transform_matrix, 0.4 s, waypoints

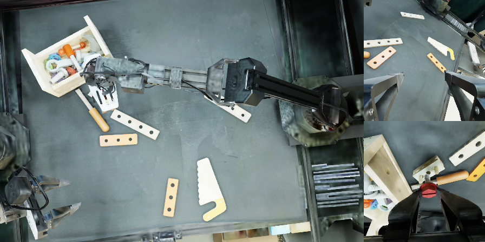R 120 147 82, -6 27 -96, -97 -22 -1, 24. L -143 209 196, 17 -86 -49, -81 -40 43, 61. Camera -76 -63 1097, 9 -2 -100, -12 -99 0
right matrix: 0.216 -0.975 -0.056 0.120 -0.937 -0.223 0.269 0.147 -0.274 -0.006 -0.962 0.082; gripper: 0.024
left matrix: 0.565 -0.807 0.170 -0.143 -0.320 -0.404 -0.857 0.209 0.760 0.430 -0.487 0.196; gripper: 0.061

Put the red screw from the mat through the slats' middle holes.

right matrix: 0.219 -0.974 -0.059 0.117 -0.941 -0.226 0.253 0.147 -0.260 0.000 -0.966 0.074; gripper: 0.000
left matrix: 0.565 -0.807 0.171 -0.143 -0.320 -0.405 -0.856 0.209 0.761 0.429 -0.487 0.196
